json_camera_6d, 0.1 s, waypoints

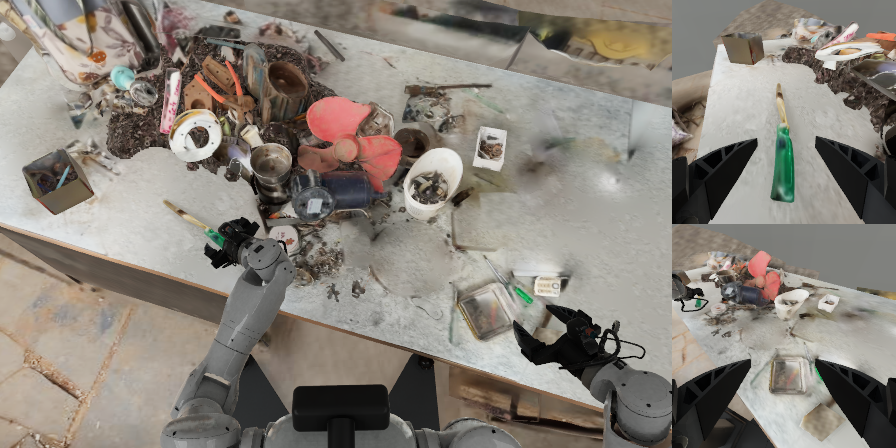R 407 198 1000, -35 -41 84, 91 -36 20, 80. L -301 29 1274, -63 -24 74, 65 -69 33, 80. Camera 1219, 1 -43 -90
{"right": {"position": [0.407, 0.198, 1.000], "rotation": [-0.219, -0.836, -0.502, 0.911, -0.360, 0.202], "gripper": 0.080}, "left": {"position": [-0.301, 0.029, 1.274], "rotation": [-0.433, -0.686, -0.585, 0.646, -0.689, 0.329], "gripper": 0.080}}

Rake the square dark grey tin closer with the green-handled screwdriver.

{"right": {"position": [0.407, 0.198, 1.000], "rotation": [-0.219, -0.836, -0.502, 0.911, -0.360, 0.202], "gripper": 0.080}, "left": {"position": [-0.305, 0.034, 1.291], "rotation": [-0.438, -0.682, -0.586, 0.647, -0.692, 0.322], "gripper": 0.055}}
